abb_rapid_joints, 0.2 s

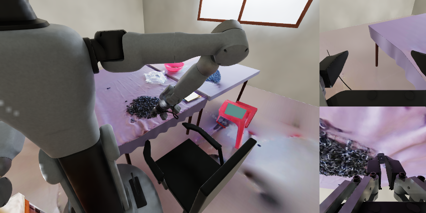R joints -157 30 67 115 -151 -6 14, 183 -373 48, 49 37 -79, -68 73 -8, 11. L joints 77 -80 -31 -116 -6 23 6, 537 216 194, 96 -14 -25, -15 -99 -1, 98. Camera -465 -146 670, 71 -34 -61, -44 -90 0
T_ROB_R: MoveAbsJ [-157.2,30.3,66.5,115.2,-151.2,-5.6,14.3], vmax, fine, tool0;
T_ROB_R: g_MoveTo 11.3;
T_ROB_L: MoveAbsJ [76.5,-80.5,-31.0,-115.9,-5.7,22.7,6.5], vmax, fine, tool0;
T_ROB_L: g_MoveTo 98.4;

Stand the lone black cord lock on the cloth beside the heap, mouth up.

T_ROB_R: MoveAbsJ [-155.0,25.8,67.5,111.7,-149.5,-3.8,22.1], vmax, fine, tool0;
T_ROB_R: g_MoveTo 3.9;
